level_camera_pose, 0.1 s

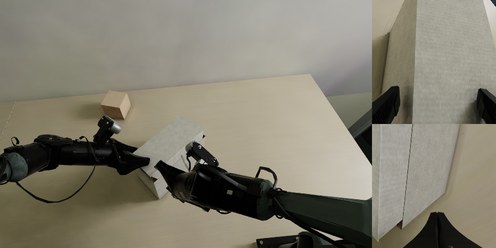R -30 551 185, -32 90 30, 74 44 -51, 0. L -135 550 272, 77 59 24, 58 -49 -65, 78. Camera 723, 0 82 57, 100 0 0
R492638296468590530574544449000 L466638318577559524558451435078

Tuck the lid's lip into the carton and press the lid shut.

R489639301466588533574547451000 L465644317572565523561455435078
